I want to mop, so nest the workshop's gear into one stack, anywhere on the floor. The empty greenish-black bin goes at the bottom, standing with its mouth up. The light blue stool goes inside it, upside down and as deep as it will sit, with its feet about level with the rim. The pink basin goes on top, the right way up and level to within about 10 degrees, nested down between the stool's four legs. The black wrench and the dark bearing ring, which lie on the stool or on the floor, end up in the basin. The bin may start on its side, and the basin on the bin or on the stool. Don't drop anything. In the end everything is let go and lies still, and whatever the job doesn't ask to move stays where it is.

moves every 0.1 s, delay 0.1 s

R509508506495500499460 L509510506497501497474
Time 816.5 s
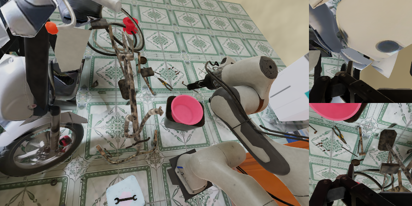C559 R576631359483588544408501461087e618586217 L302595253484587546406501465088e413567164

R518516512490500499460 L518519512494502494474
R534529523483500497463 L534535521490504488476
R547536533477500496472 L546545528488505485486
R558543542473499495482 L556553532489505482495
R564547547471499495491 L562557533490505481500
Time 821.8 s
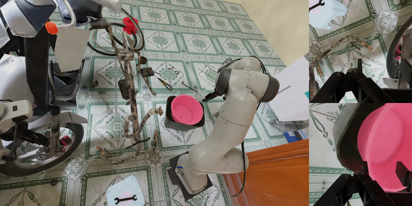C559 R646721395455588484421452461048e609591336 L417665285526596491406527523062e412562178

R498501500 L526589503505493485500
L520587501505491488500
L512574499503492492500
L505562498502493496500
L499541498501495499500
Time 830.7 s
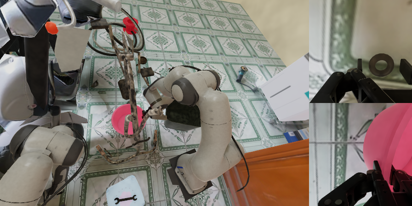C559 R524768366456589486413454481015e563604337 L380801248500600500404500473062e432640279

R483530515503501503490
R484526514502501503490
R485523513502501503490
R486519513502501502490
R487516512503501502490
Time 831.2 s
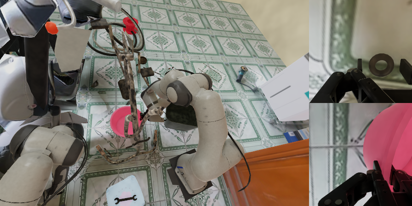C559 R522776366455588486413454481015e560612340 L380801248500600500404500473062e432640279

R488511513503501502490
R489508513503501502490
R491506513502501502490
R492506512502501502490
R493506512502501502490
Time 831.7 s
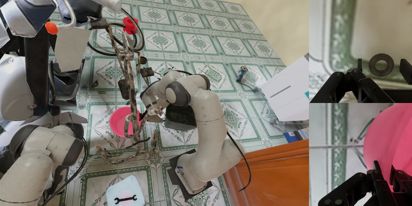C559 R521777366455588487414453481015e560614341 L380801248500600500404500473062e432640279

R493506512
R494505510
R496504507
R498503503
R500502501
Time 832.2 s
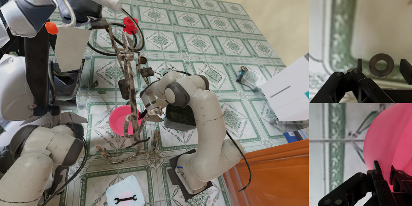C559 R519778369454588489414453481015e560616341 L380801248500600500404500473062e432640279

hold
R501501499
R501501498
R501501498
R502501499
R502501499
R502501499
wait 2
R501500500500500500530 L500499500500500500460
R501499500500500500530 L500499500500500500460
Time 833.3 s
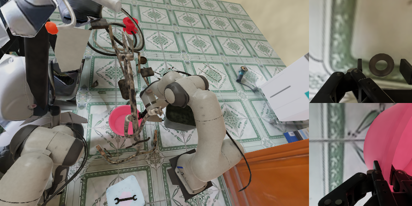C559 R519779369453588489414452481015e559616341 L380801248500600500404500473059e432640279

R501499500500500500530 L500499500500500500460
R501499500500500500521 L500499500500500500460
R507487501500500500513 L500499500500500500460
R513475503 L500499500500500500460
R525455504500499499500 L500486500500500500460
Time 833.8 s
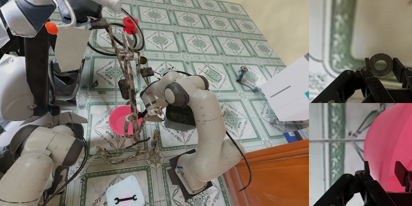C559 R520779370454588489414452481045e561613341 L380801248500600500404500473040e432638279

R534435502499497499500 L501472500
R542419498498495498500 L507450503500499498490
R547408492497494497500 L513431506499499495490
R553404487496492495500 L527419513499498490490
R554403481495492493500 L538412519499497487490
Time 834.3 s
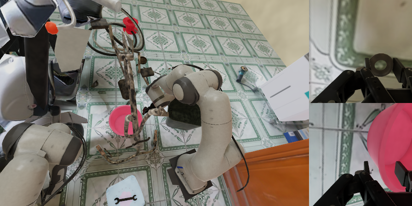C559 R533757375456589487414454476045e567597334 L382788249501600497404500473040e431625276

R552405476495491491500 L549412524500497484490
R550407473495490489500 L555414527500497482490
R549410472497488486500 L559417529501500481490
R548412472498488484500 L558419530501503482490
R549414473501488481500 L557420530502507484490
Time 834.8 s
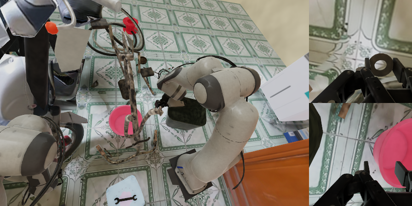C559 R554727372472593476413465465045e578574315 L401761260520598494405518474040e426593263

R550416474503488479500 L557421530502510487490
R548422475506489477500 L557423531502514491490
R545427477509489476500 L557425531502518494490
R537440480510492479500 L558430534502523500490
R529451483510493483500 L558435536503526504490
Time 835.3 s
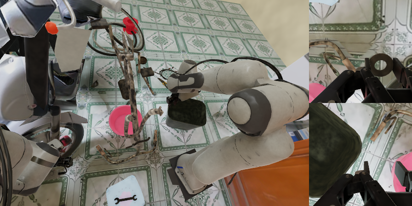C559 R573700367505598479414494449045e592562293 L421736275528596490404527495040e422571240

R517469487507496490500 L556447542505529511490
R507483490505498494500 L553458547507530517490
R501492493503500497500 L549479557513529520490
R500496495502500497500 L546497566517528520490
R499496496502500497500 L541518570519524516490
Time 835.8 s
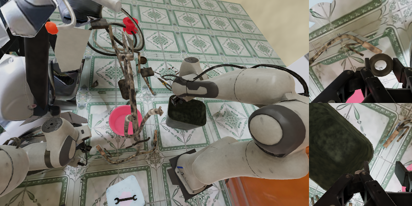C559 R577693365513598483415502447045e598560283 L444719295506600499407506537040e426566228

R499496497502500498500 L536534572519521513490
R499496497 L533548573518517508490
R499496497 L532556573518515504490
R500497498 L535562571515513498490
R500498499 L537565568513512494490
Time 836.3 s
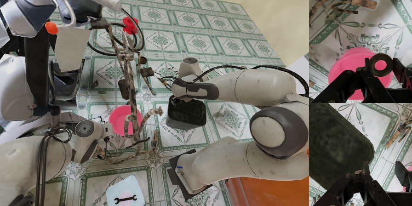C559 R577693364514598485415504447045e599560282 L462728320503596526418487556040e439578242

L538569566510509490490
L539572564508507487490
L539578559505505486490
L540583555503503486490
L535590549500502489490
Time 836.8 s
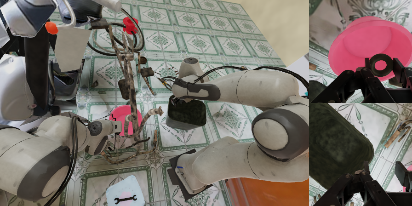C559 R577692364514598485415504447045e600559281 L478748339520591536422493562040e439602265

L532596544497501492490
L524597536495501497490
L518597530493501501490
L511584523493501503490
L507572519493501505490
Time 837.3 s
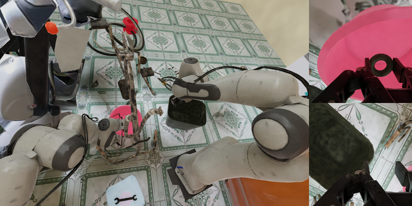C559 R577692364514598485415504447045e600559281 L489776350526591531422501562040e439630276

L502561515494501505490
L499554513494501506490
L497547510495500505490
L495542507495499505490
L493536504496499504490
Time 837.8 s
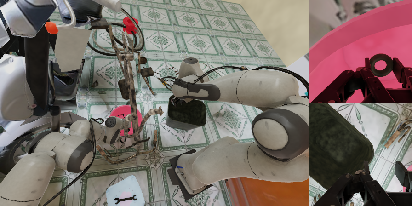C559 R577692364514598485415504447045e600559281 L492789354523594527423501564040e442645275

L492531502496499504490
L490525500497498503490
L489521499497498503490
L489519498497498503490
L489518497496498503490
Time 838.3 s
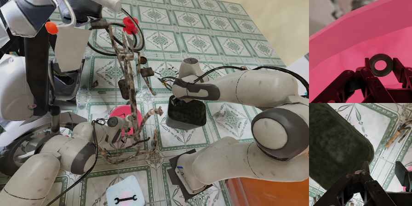C559 R577692363514598485415504447045e599559281 L493793355522594527423500564040e443651275

L488517496496499503490
L488517495496499503490
L490515496497499502490
L494510498
L498505499
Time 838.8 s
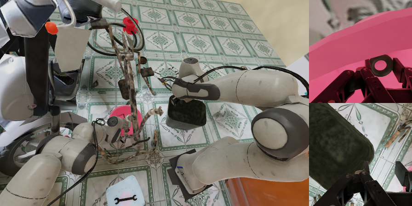C559 R577692364514598485415504447045e599559281 L490797354520595524423500563040e443652274

hold
hold
hold
hold
hold
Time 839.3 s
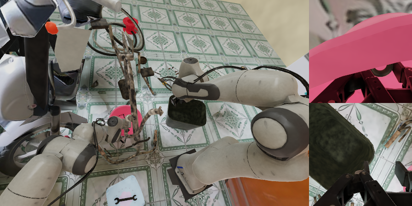C559 R577692364514598485415504447045e599559281 L490797355520595524423500563040e443654274

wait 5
L499499499500500501516
L499499499500500501516
L499499499500500500516
L500498499500500500511
L497485496501500499500
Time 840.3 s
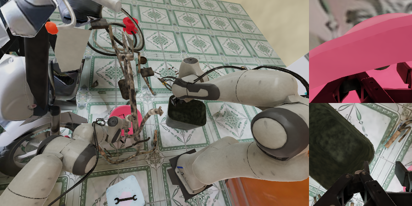C559 R577692364514598485416504447045e599559281 L490797355520595524423500563056e443652274

L495471493503500498500
L491447488506500495500
L486429482507500493500
L481416468507502493500
L477410455506505494500
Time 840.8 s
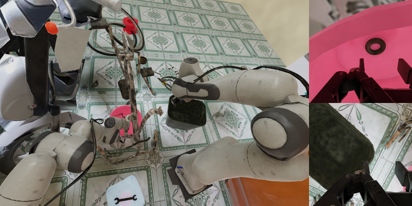C559 R577692364514598485416504447045e599559281 L488783355524592532421499561056e440639275

L476415435503509498500
L476421421501513501500
L479432408498515504500
L482439402497517506500
L487447399496518507500
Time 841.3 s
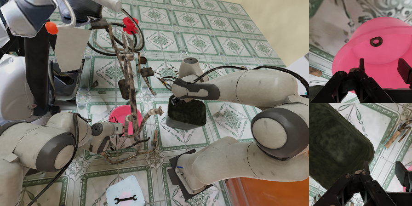C559 R577692364514598485416504447045e599559281 L480759331526592530427498569056e434611271

L492452400496519508500
L500456401496519508500
L507458403496520508500
L513461406496520509500
L516464409496519509500
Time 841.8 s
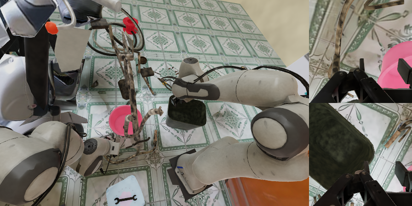C559 R577692364514598485416504447045e599559281 L480747294522596517443499582056e438590257

L522466412497519509500
L526467414497519509500
L530470415497518508500
L533472416498518506500
L536478417498517505500
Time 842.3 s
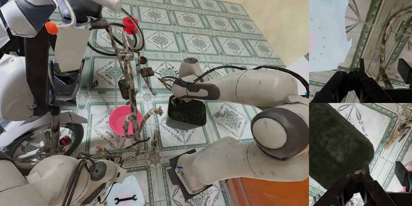C559 R577692364514598485415504447045e599559281 L489739260513599506462499593056e448577236

L536485417498517504500
L536500424499516503500
L535514431499515502500
L529523448500511501500
L525530463500509501500
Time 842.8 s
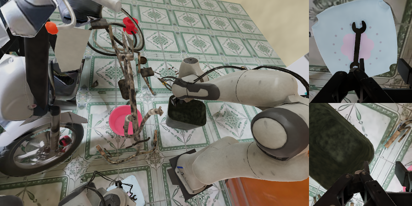C559 R577692364514598485415504447045e599559281 L498739230508600501480500598056e457574219

L522525483500505500500
L519518495500503499500
L518511502501502498500
L517506503501502497500
L516504502501502497500
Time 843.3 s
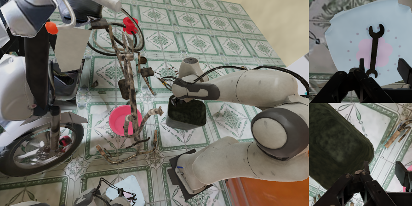C559 R577692364514598485415504447045e599559281 L500744226506600501482500598056e464579216

L516503500501503497500
L513503499501503498500
L509503498500503498500
L505502499
hold
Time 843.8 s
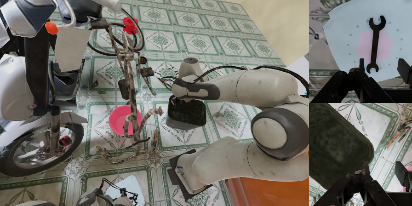C559 R577692364514598485415504447045e599559281 L504745225508600501484500599056e465580216

hold
hold
hold
hold
hold
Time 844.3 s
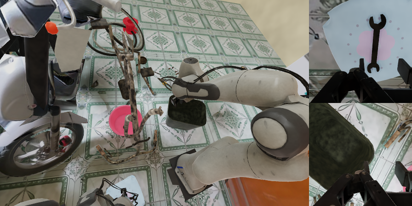C559 R577692364514598485415504447045e599559281 L504745226509600501485500599056e466581217

hold
L499499499
L499499499
L498499499
L498499499
L498499500
L498513499
L498528499500501500500
L499541499500502500500
L501550500
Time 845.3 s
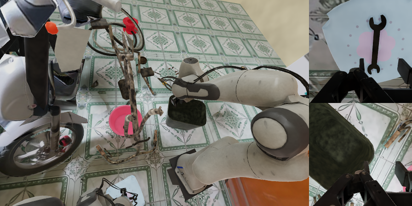C559 R577692364514598485415504447045e599559281 L503749225509600501486500599056e468584219

L504548501
L506542502
L507532503
L506524504
L505516505
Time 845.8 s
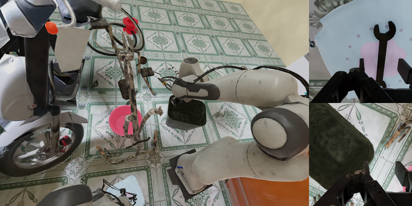C559 R577692364514598485415504447045e599559281 L503761224509600500487501599056e476594223

L504511505
L503507505
L503506504
L502505504
L500504503
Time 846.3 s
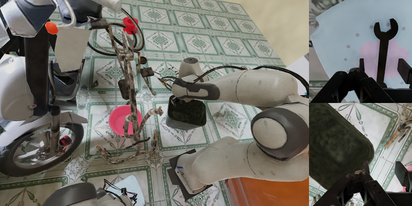C559 R577692364514598485415504447045e599559281 L504763225509600500487501599056e478597224

L500503501
L500501500
hold
hold
hold
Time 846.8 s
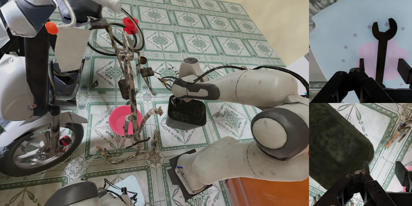C559 R577692364514598485415504447045e599559281 L504764226509600501487501599056e478598224

L500498500501501501460
L500498500501501501460
L500498499500500501460
L499498499500500500460
L499498499500500500465
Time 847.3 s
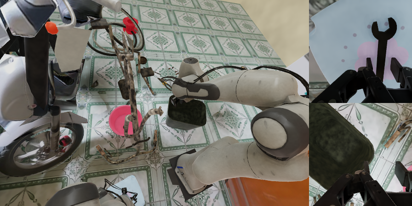C559 R577692364514598485415504447045e599559281 L505764226509600501488500599032e479598224

L499498500500499500468
L497485500500499501468
L495471501500499501468
L486454514499497502490
L476441527498495504490
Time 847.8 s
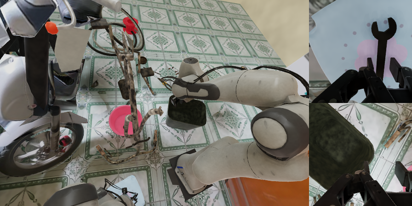C559 R577692364514598485415504447045e599559281 L505761226509600501488500599032e475594224

L464444549497492505490
L455451565496490505490
L450466575496489503490
L449478579496489501490
L452489578498488499490
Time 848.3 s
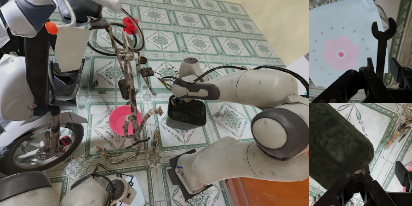C559 R577692364514598485415504447045e599559281 L492746251505600499474502597032e458581232

L457495575499488497490
L465499575502488495490
L472502577503488493490
L478506580506487491490
L483510584508487490490
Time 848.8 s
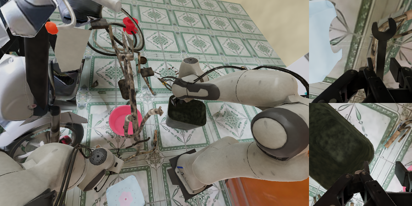C559 R577692364514598485415504447045e599559281 L476744282510599504458500591032e442582247

L490514586509486490490
L496517588509485489490
L505519590509484489490
L511521592509484489490
L516525592508483489490
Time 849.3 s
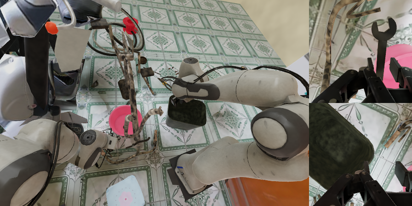C559 R577692364514598485415504447045e599559281 L471747314518596520442494581032e433591261

L521529592507482489490
L524539589505483490490
L525547587504483490490
L524562579500485492490
L523573572497487494490
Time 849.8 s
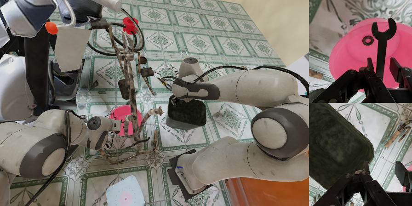C559 R577692364514598485415504447045e599559281 L477757345523593530428495570032e433610271

L523580560495490497490
L523582552494492500490
L521573539494494502490
L519564531495495502490
L515552525496496502490
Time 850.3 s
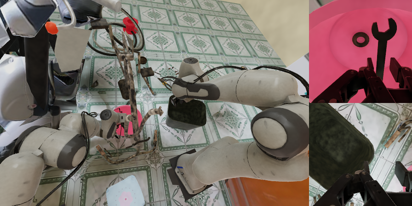C559 R577692364514598485415504447045e599559281 L484781359520595524425500566032e438637276

L510545521497496502490
L505538518497496502490
L503532515498496501490
L502526512498496500490
L501521509498496500490
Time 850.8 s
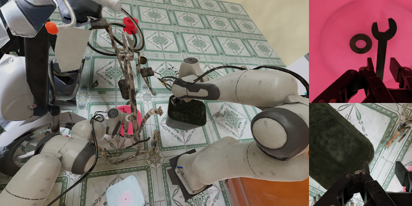C559 R577692364514598485415504447045e599559281 L487792364517596521425499566032e443652274

L499516506498496500490
L498512505499496500490
L498509503499496499490
L497508502499496499490
L496507501499496499490
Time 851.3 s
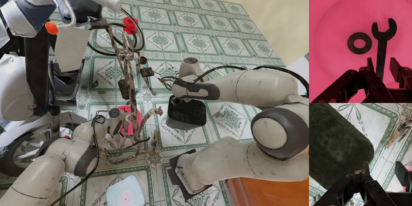C559 R577692364514598485415504447045e599559281 L488795365516596521425499566032e443658273

L496507500498496499490
L496506500499497499490
L497504500
L498502500
hold
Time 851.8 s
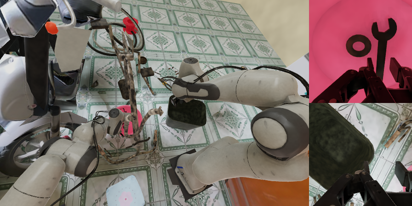C559 R577692364514598485415504447045e599559281 L487796365516597520423500563032e443659273

hold
hold
hold
hold
hold
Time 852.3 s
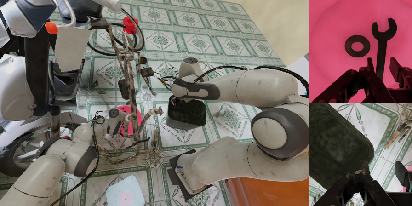C559 R577692364514598485415504447045e599559281 L487796366516597520422500563032e443660273

hold
L501499499500500500514
L501499499500500500514
L501499499500500500514
L501499499500500500509
L499486496501500499500
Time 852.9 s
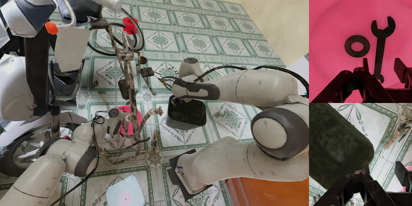C559 R577692364514598485415504447045e599559281 L487796366516597520422500563046e442658273

L496473494503500498500
L489452484504500496500
L482435474505501495500
L472423460505502497500
L464417446505503500500
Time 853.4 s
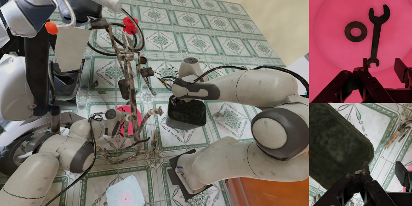C559 R577692364514598485415504447045e599559281 L486782368523592532421498561046e441644275

L457424424501505509540
L452437400497507517540
L449453379487508525539
L445460372481507529530
L451459376470507527522
